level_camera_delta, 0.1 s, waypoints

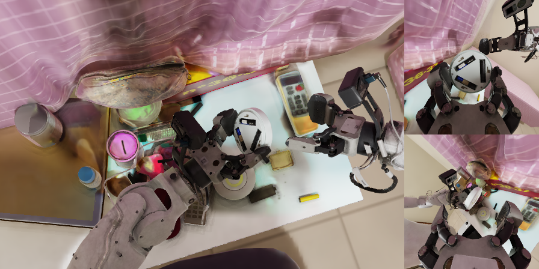R 163 1007 235, -91 29 30, 41 59 69, 115. L 90 1065 230, 79 -8 61, 51 -47 -72, 89. Camera 1288, 0 98 21, 100 0 0

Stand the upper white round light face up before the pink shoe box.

R500499500500500500501 L500490507469504467460
